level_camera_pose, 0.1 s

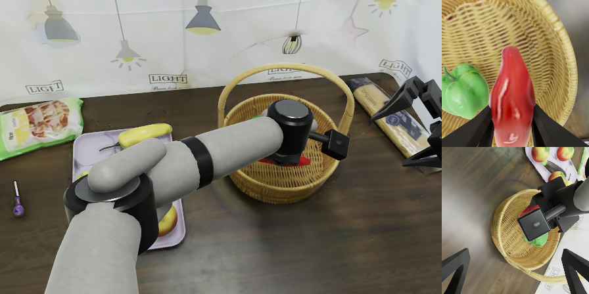R 275 581 417, -68 73 2, -60 -58 55, 89. L 117 727 484, 3 99 16, -26 16 -95, 33. Camera 842, 0 82 57, 100 0 0
R569645354432573502440442555089 L529682371503599516474516405033

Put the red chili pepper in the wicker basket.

L532688376509598516479518404000
